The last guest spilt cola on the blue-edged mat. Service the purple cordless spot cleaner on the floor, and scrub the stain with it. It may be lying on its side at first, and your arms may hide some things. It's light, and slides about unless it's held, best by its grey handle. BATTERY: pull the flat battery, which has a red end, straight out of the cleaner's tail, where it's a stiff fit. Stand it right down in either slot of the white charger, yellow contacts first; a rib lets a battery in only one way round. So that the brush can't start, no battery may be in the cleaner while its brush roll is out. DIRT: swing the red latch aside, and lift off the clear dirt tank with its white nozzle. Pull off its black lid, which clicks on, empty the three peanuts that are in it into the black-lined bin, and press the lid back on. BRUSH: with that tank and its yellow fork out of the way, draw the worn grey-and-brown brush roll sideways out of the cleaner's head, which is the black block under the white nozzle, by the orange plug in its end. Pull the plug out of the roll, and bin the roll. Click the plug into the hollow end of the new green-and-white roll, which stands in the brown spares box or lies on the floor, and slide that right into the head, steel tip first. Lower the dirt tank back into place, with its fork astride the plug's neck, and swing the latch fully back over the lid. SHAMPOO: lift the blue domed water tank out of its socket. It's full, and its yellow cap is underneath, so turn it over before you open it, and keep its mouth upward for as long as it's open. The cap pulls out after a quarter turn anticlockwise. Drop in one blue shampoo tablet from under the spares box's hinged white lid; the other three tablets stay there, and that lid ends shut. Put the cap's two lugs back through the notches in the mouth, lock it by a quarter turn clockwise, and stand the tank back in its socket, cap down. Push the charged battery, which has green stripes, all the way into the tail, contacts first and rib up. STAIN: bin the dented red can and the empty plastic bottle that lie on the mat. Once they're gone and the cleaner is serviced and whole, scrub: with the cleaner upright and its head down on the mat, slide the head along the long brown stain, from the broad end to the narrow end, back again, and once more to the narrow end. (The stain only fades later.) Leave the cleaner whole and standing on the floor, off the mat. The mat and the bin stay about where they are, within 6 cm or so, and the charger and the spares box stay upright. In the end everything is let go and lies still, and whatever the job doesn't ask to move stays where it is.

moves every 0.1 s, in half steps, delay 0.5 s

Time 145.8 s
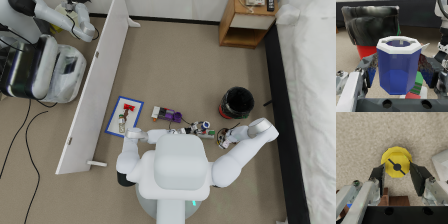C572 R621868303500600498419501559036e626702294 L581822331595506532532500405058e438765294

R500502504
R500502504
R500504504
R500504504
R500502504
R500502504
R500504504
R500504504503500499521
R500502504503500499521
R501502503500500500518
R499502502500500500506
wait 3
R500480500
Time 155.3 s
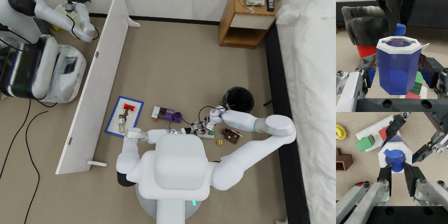C572 R580815332502600507413499550019e629675288 L581822331595506532532500405058e438765294

hold
hold
hold
hold
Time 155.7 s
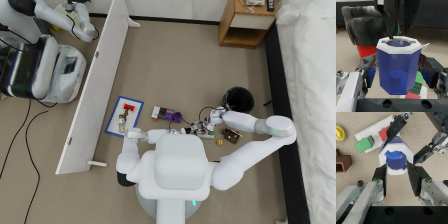C572 R580815331501600508414497550030e629675287 L581822331595506532532500405058e438765294

R500480500
R500460500
R499450502
R497450501
R497472501
R497492501e508506488
Re506508492
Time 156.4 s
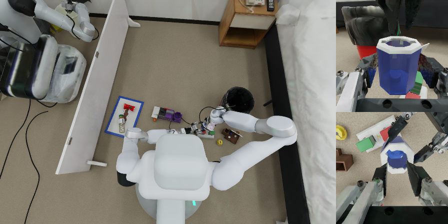C572 R580813331502600507413498550030e630674286 L581822331595506532532500405058e438765294

hold
hold
hold
R524500479496504503500
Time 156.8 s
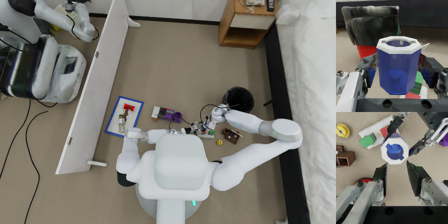C572 R580805332502600508413498550030e632671282 L581822331595506532532500405058e438765294

R551502459495506502500
R578538446496508500526
R584572438497506501526
R589594431495506502518e529552439
R588598435493506501505e522550453
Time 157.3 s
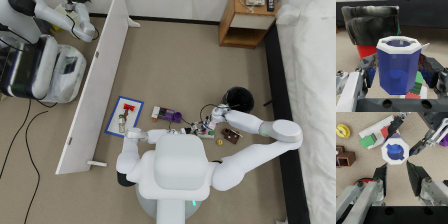C572 R581805331502600507414498550030e633673280 L581822331595506532532500405058e438765294

R585602440496508500500
R582606446496506500500
R581612443494506499500
R581616447495506497500
